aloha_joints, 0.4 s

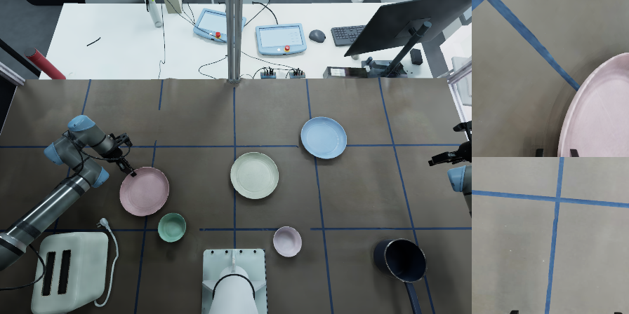R joints 89 -96 97 -90 135 -2, 446 -816 203, -2 2 -100, 8 -100 -2, 88. L joints -57 -106 -71 -117 -156 11, 463 477 28, -39 -32 -86, -67 -54 51, 27. Camera 192 -5 1068, 31 0 -95, -1 -100 0
[-0.987, -1.851, -1.247, -2.050, -2.731, 0.193, 0.31, 1.551, -1.682, 1.694, -1.564, 2.361, -0.042, 1.00]

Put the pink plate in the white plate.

[-0.986, -1.852, -1.246, -2.053, -2.731, 0.191, 0.00, 1.551, -1.682, 1.694, -1.564, 2.361, -0.042, 1.00]
